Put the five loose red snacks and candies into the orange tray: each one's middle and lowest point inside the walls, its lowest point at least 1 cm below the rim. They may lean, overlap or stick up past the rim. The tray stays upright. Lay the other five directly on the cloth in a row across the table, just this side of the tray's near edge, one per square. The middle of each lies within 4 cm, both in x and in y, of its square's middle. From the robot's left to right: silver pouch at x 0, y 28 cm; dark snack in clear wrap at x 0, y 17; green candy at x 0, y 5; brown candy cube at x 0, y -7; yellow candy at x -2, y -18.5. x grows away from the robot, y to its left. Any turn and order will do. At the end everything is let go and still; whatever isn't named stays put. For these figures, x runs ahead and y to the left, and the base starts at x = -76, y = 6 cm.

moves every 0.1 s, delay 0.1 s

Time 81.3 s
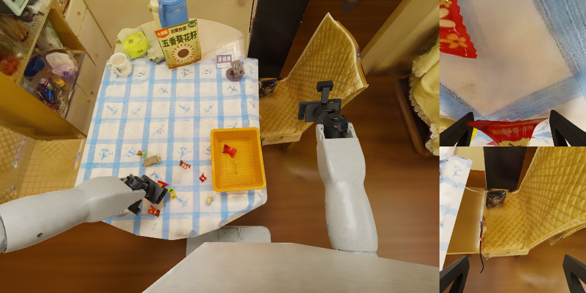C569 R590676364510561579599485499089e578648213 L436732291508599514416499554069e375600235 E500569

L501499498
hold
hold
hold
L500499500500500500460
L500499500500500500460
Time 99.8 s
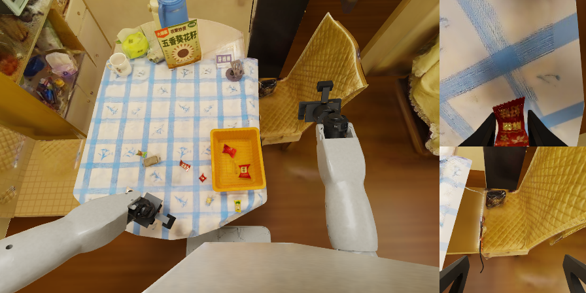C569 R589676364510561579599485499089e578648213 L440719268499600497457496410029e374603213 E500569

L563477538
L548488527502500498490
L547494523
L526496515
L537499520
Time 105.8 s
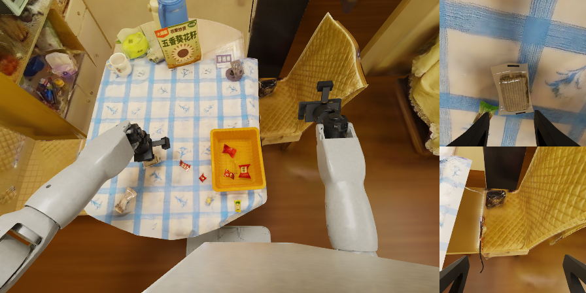C569 R590676364510561579599485499089e578648213 L428718325500600499521499402041e394622231 E500569

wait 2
L501508496500496500532
L501517494500492500532
L502524492499491500519
L502527492499492500500
L502525495499495500500
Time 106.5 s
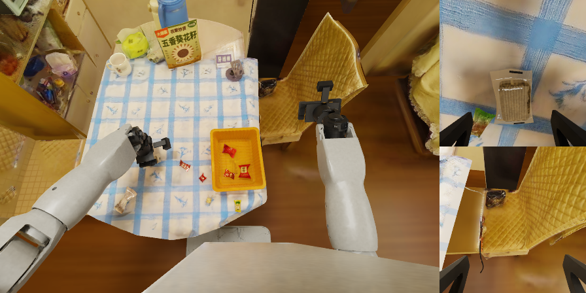C569 R590676364510561579599485499089e578648213 L428724324500600500529500404072e397625230 E500569

L502523497
L500516500
L500510501
L500503501
L501500502
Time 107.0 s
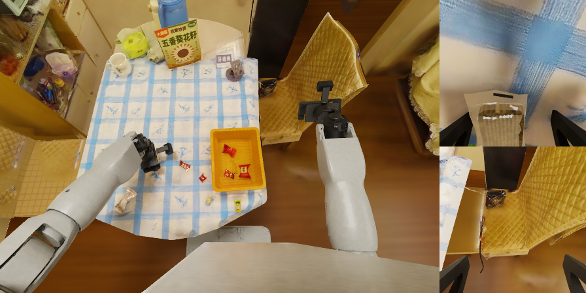C569 R590676364510561579599485499089e578648213 L428734322500600498533498406072e402629230 E500569

hold
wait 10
L501500502501500500460
L501500502501500500460
L501500499499500500460
L501500498499500500460
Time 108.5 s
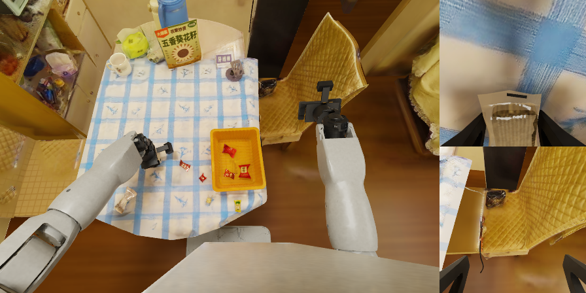C569 R590676364510561579599485499089e578648213 L428734323500600499533500405047e403629230 E500569

L500500498500500500460
L500499500500500500460
L501486499
L501474497
L501470477501506500490
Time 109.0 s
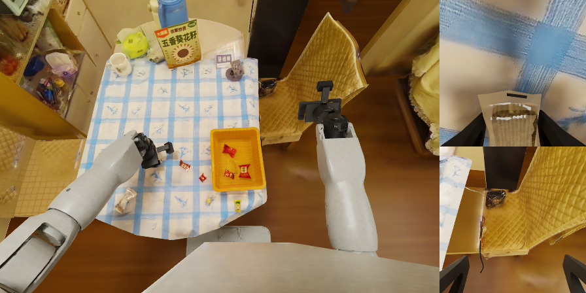C569 R590676364510561579599485499089e578648213 L430731323501600498532498405047e401628229 E500569

L497473457501511501490
L496486437499518502490
L499496430498523502490
L501502431499524502490
L501502435500523501490
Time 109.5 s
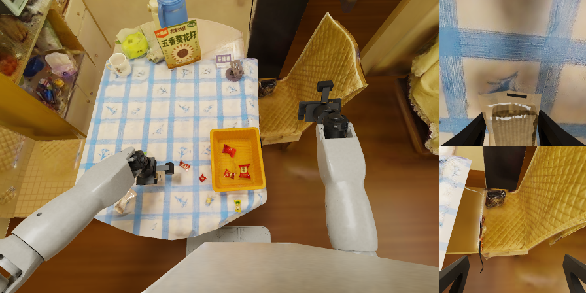C569 R590676364510561579599485499089e578648213 L433723300501600499505499400047e387619217 E500569

L500507448500519501490
L498513458500515501490
L497517479500508501490
L497518492
L497513502
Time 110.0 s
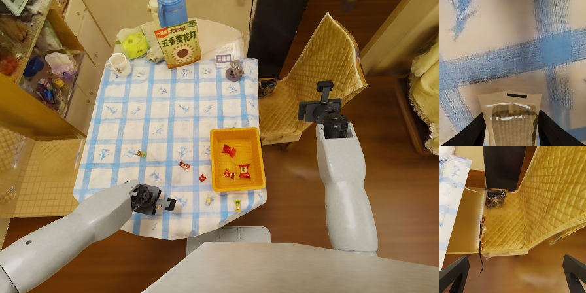C569 R590676364510561579599485499089e578648213 L435730277500600497479497402047e381612208 E500569

L500508505
L500502505
L499499505
L498498504
L498498504
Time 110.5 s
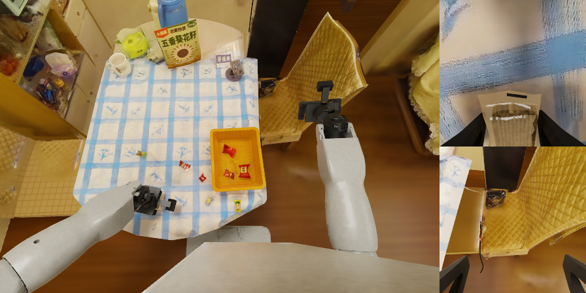C569 R590676364510561579599485499089e578648213 L435733278500600497479497402047e383615208 E500569

L498498504
L498498503
L499497503
L499498501
L499498501
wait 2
L500499500501500500514
L500499500500500500514
L499487500500500500513
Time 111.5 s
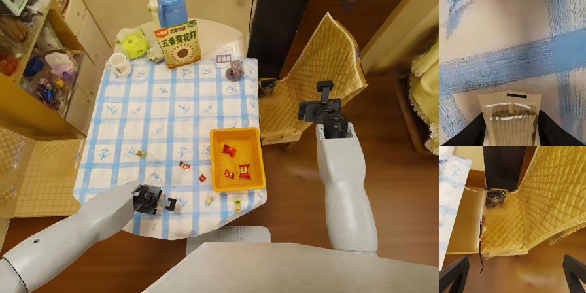C569 R590676364510561579599485499089e578648213 L435733279500600499479499402052e383614208 E500569

L499474501
L492463516
L484459530500501501500
L478469543500503501500
L477477558502503500500
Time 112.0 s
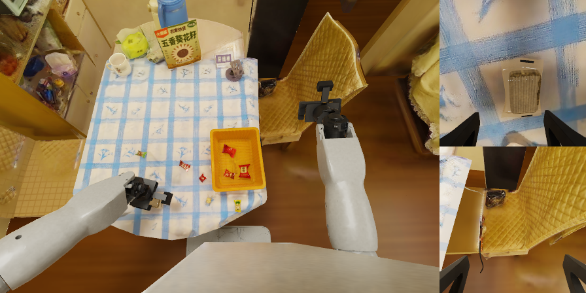C569 R589676364510561579599485499089e578648213 L432721284500600497477497403059e379610211 E500569

L477486564502502500500
L478493561501502500500
L482498560500502499500
L483500559500502499500
L485500553501502500500
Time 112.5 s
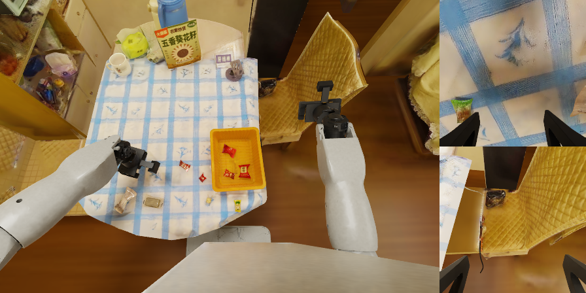C569 R590676364510561579599485499089e578648213 L418717316500600498472498404059e383612227 E500569

L488500547501503500500
L492503532
L497505522
L499504510
L502502503
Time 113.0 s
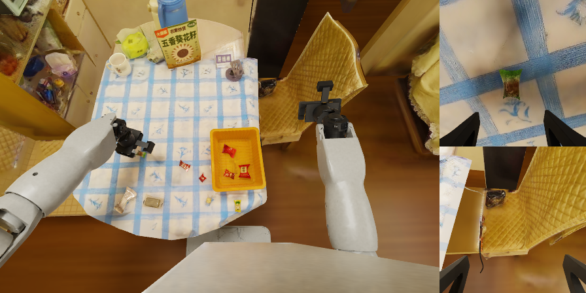C569 R590676364510561579599485499089e578648213 L414717332499600500470499405059e388615237 E500569

L503501499
L502501498
L502500498
L501500499
hold
L500508498500501500491
L499518495500501500491
L499523495500500500495
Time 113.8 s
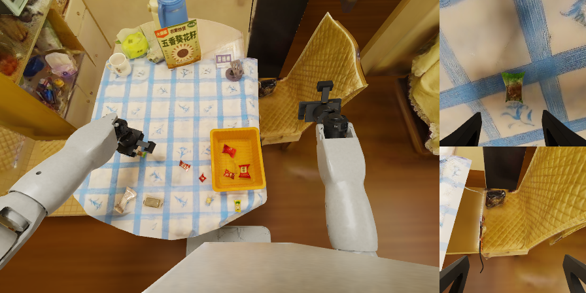C569 R590676364510561579599485499089e578648213 L414720332500600500469499405053e390617238 E500569

L501524497
L502523499
L502522499
L502515500
L501509502
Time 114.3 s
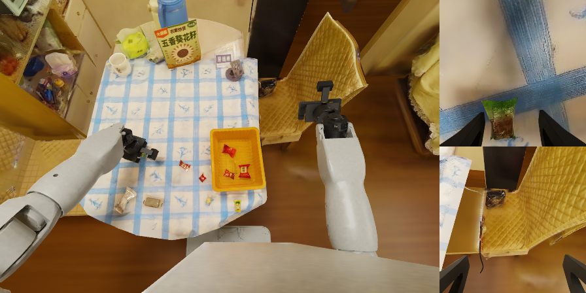C569 R590676364510561579599485499089e578648213 L414734329500600498469498405049e395621239 E500569

L499502504
L500500500500500500500 B500500500
L500500500500500500500
hold
hold
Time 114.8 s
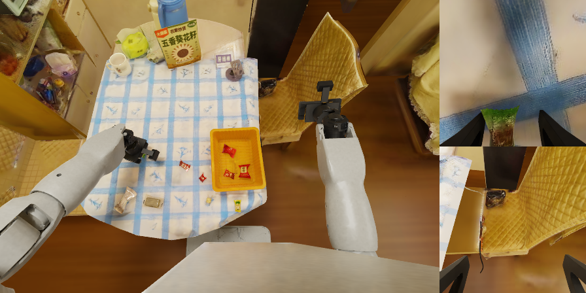C569 R590676364510561579599485499089e578648213 L414734329500600498469498405049e396622240 E500569

hold
L500499501500500500460
L500499500500500500460
L500500498499500500465
L499500498499500500476
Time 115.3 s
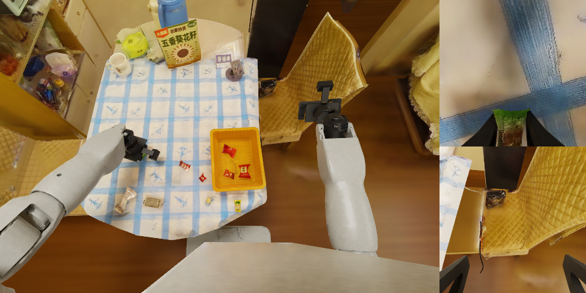C569 R590676364510561579599485499089e578648213 L414734330500600499469499405026e396622240 E500569

L499499499500500500476
L499499499500500500476
L501487498
L503475497
L516471483
L525474469
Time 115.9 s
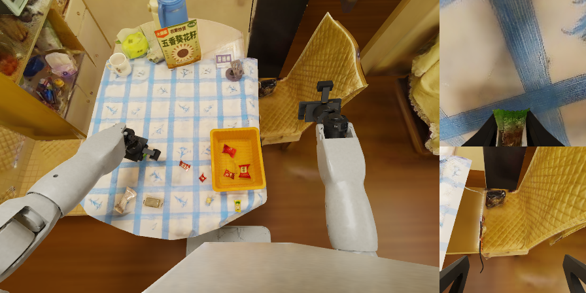C569 R590676364510561579599485499089e578648213 L418727328500600499469499405026e393620236 E500569

L536484456
L540494450
L543499450
L543498453
L541498455
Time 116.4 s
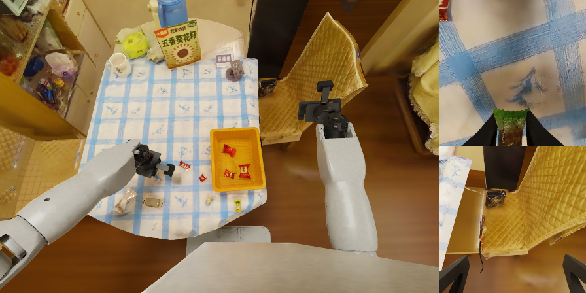C569 R590676364510561579599485499089e578648213 L436723308500600499469499405026e388618226 E500569

L540499455
L541502455
L543504455501500500490
L539509462
L534512469
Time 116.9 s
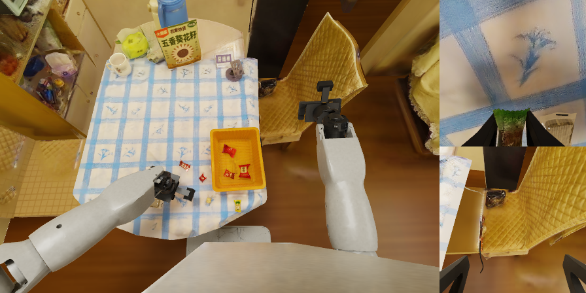C569 R590676364510561579599485499089e578648213 L455724286499600499469498405026e390621217 E500569

L519516485
L506517497
L500514503
L499509503
L500503503
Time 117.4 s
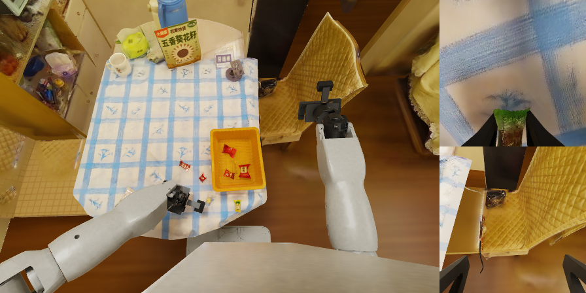C569 R590676364510561579599485499089e578648213 L462733279499600498469498405026e394625213 E500569

L502499503
L502498503
L501498503
L501498501
L501498501
